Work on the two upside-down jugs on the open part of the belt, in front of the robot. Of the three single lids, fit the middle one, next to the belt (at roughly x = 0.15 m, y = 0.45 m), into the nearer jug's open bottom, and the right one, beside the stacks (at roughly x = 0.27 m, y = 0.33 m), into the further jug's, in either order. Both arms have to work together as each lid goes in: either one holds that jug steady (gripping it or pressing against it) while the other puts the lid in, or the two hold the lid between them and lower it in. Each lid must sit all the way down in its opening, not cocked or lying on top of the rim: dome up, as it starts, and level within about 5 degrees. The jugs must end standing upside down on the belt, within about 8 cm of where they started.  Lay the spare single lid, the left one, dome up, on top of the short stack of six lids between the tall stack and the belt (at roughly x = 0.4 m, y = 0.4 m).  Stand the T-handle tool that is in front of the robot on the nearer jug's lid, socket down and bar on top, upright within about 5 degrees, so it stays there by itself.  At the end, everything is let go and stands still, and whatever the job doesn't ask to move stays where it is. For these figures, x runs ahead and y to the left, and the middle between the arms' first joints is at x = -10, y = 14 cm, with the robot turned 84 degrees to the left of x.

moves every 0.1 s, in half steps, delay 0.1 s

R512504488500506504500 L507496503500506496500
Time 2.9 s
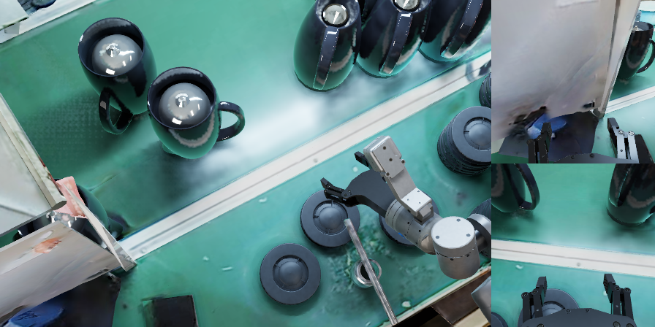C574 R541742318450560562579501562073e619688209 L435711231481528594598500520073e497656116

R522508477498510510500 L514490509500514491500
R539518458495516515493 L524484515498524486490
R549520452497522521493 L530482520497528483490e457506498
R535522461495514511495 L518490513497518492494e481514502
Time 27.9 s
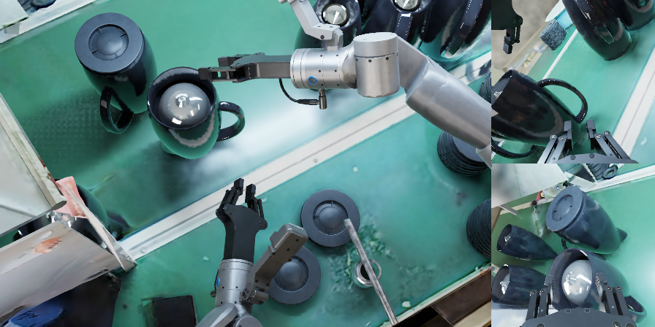C574 R487704346413544520546562564055e612675289 L503736309511525596572565475020e441688196

R524518476517492497508 L539536487500530524500
R521522472517492497506 L536534488501530522500
R517524473515492496508 L533530491502530521500
R517528473515492496505 L530528492503530521500e496492514
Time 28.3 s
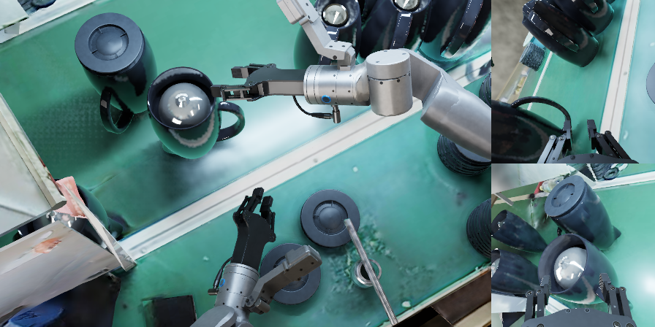C574 R491708342413544521544553573064e618675286 L510743306528528592554575461021e439685199

R514526475517492497507 L528526493503530521500e496492514
R512528475516492494505 L524526491503530521500
R506526477516492494500 L521522492505530522500
R505524480517492497500 L520522494505530522505
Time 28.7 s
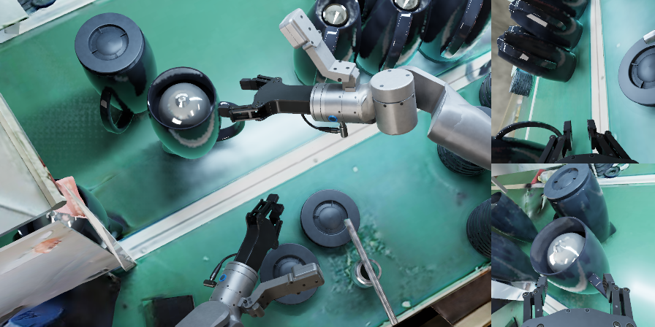C574 R494714338413544522542541581071e621674285 L516748304543530585531583454021e438683203

R502524481515494496500 L519522493506532520505
R502524481516494494500 L516522494507532519500
R500518485518492495500 L511522494508532521500
R500518487517492497500 L513520495508532521500
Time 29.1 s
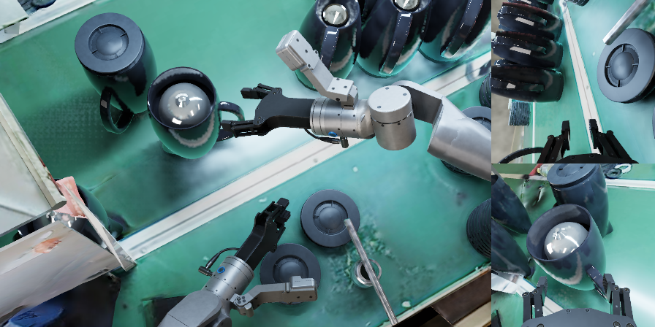C574 R494718335414545524540529587071e622674284 L520752303558534574508588454025e437679209

R498518490515494496500 L511518496509530519500
R499518493516494494500 L509518495510530518500e504492520
R495514496518494495500 L507518494510532518500e506494520
R495512496517494497500 L503516497510528516500
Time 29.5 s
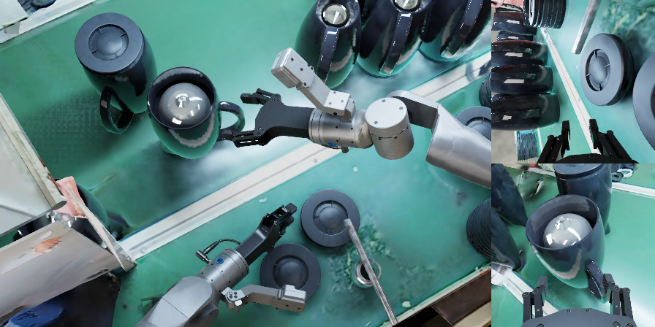C574 R494722334414545526537517592071e622674284 L523756301569537562486591461025e438677214

R495506497510496498500 L501510503507518510500
R496504498508498497500 L503510499507516510500
R494504499512498497500 L504510495508522510500
R493504497510496498500 L503508497507520510500
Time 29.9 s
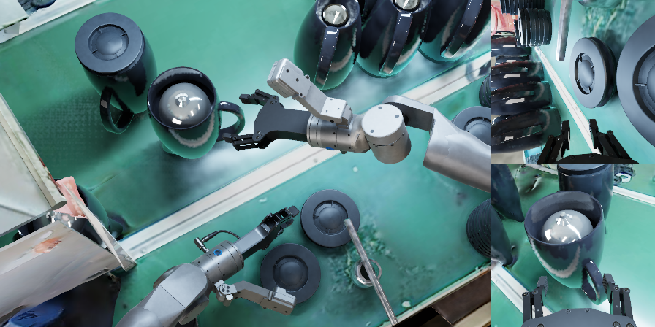C574 R494724335415545529536508593071e622674284 L524758300575540553474591469025e439676218

R493502497510496498500 L500508500508518510500
R495502502512496497500 L503508497509520509500
R494502499507496499500 L501508498506516507500
R494500499504498500500e495508496 L499506502505510504500
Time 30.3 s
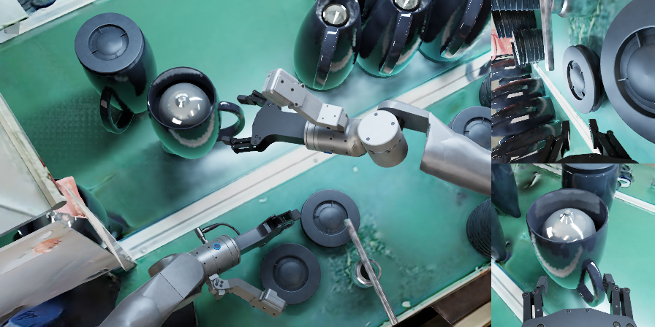C574 R493725334415544529533502594071e621675284 L524759299578542546465591477025e441674221

R496498500
hold
hold
hold
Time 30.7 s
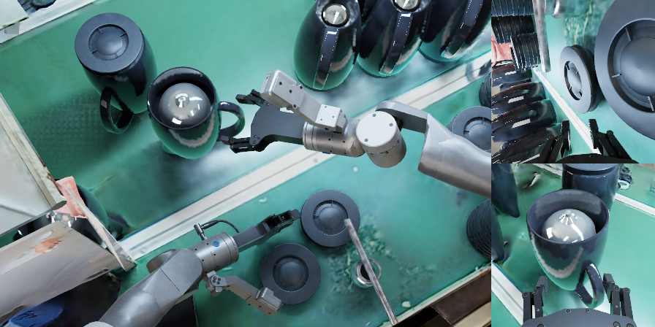C574 R493724334415544529533500594071e621675284 L524760300579542544464591480025e442674222

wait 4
L502504496
L505508494
L505512494
L502508496
L502508496
L503510495
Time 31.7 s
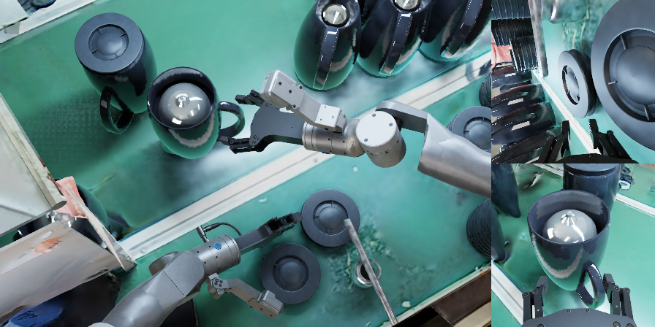C574 R493724334415544529533500594071e621675284 L524761299579542544464591480025e442675222

L503512493
L503508495
L501510498
L500512500
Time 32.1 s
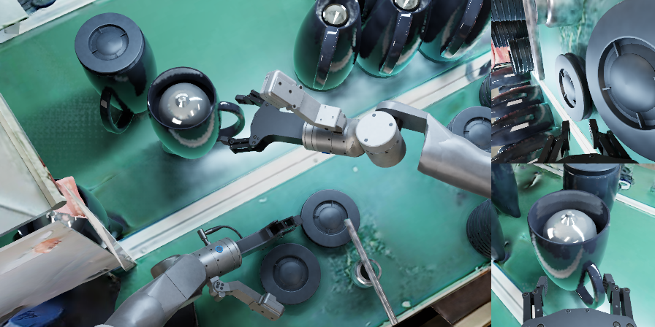C574 R493724334415544529533500594071e621675284 L525763298579542544464591480025e443676222

L500512500
L501510498
L501508498
L501508498
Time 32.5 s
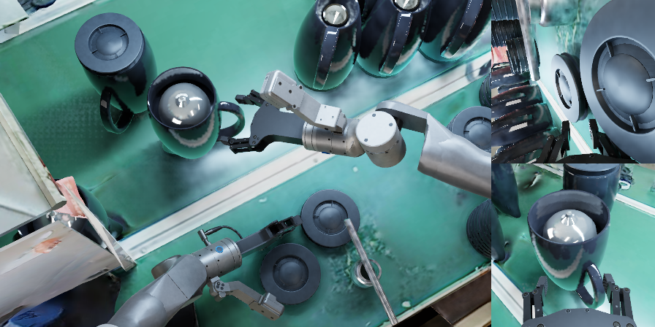C574 R493724334415544529533500594071e621675284 L525765298579542545463591480025e444677222

L501510498
L501510498
L501510498
L501508498
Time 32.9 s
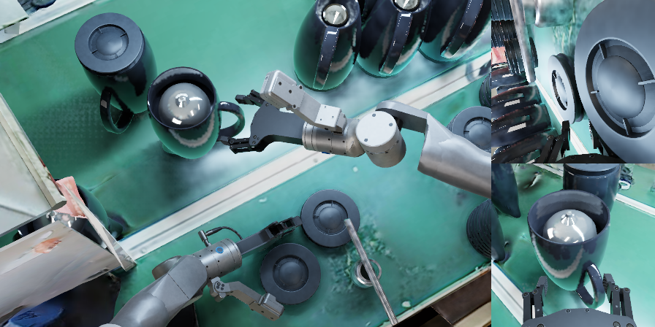C574 R493724334415544529533500594071e621675284 L525766298579542545463591480025e445678223

L501508498
L499512497
L500500500
L500500500500500500500
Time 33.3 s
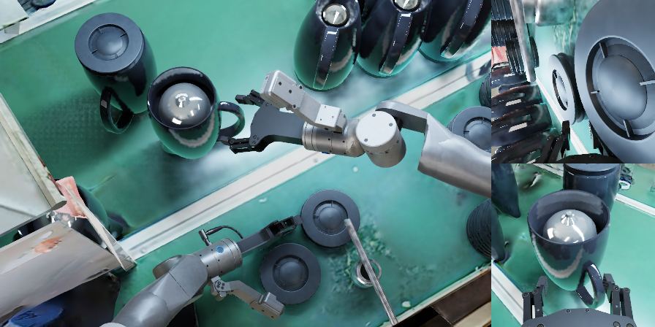C574 R493724334415544529533500594071e621675284 L525766298579541545464591480025e446678223

hold
hold
R487500500 L507500503
R477500503 L515500507
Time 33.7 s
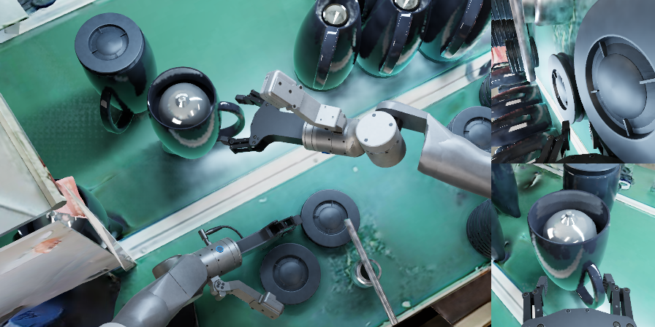C574 R492724334415544529533500594071e620676284 L526766299580541545464591480025e446679223

R477500503 L515500507
R481502502 L510500507
R485502504 L508500506
R487502505 L508500506
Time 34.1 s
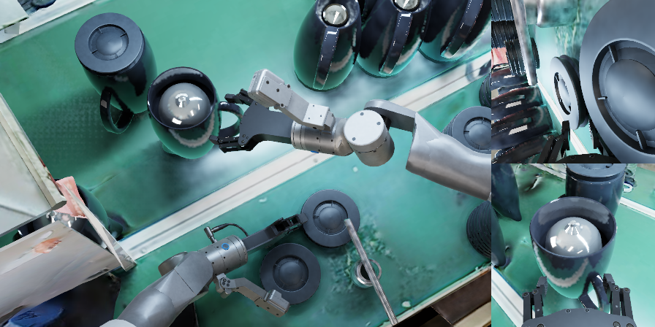C574 R487724335415544529533500594071e617677285 L528766300580541544464591480025e448679224

R488504503 L508500506
R488504501 L507502508
R489502504 L507500508
R491502505 L505500504
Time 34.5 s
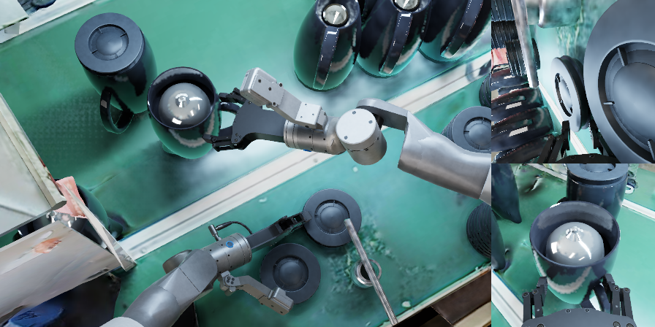C574 R485724335415544529533500594071e614678285 L530766301580541544464591480025e449679225

R495502502 L501500503500500500474
L501500503500500500474
L501500503500498500485
L500500500500498500486
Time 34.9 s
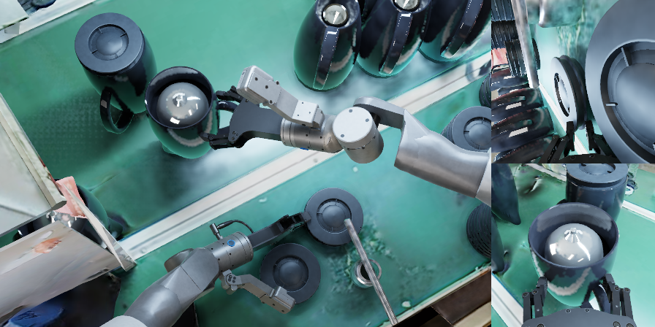C574 R484724336415544530533500594071e614678285 L530766301580541544464591480015e449679225

L500500500500500500486
hold
hold
hold
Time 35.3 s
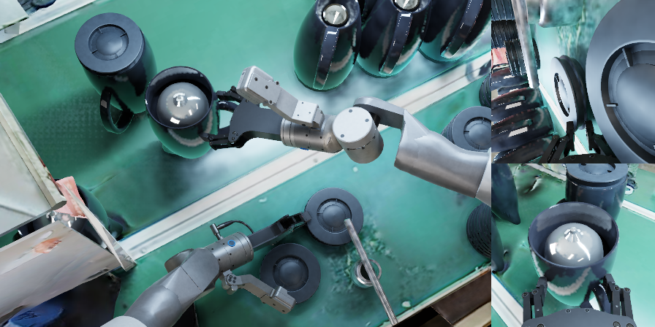C574 R484724336415544530533500594072e613678285 L530766301580541544464591480015e448679224

hold
L484492510500492500490
L469484519500484500490
L446464526500472500490
L434448525500464500490
L427432510501464498490
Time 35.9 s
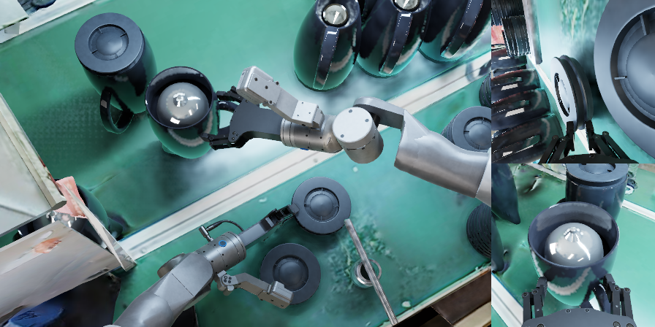C574 R484724336415544530533500594072e613678285 L520761306569542558468591473015e441676219

L429422496501466498490
L432414480501468498490
L437408469501472498490e441466413
L442408458501474498490e449464406
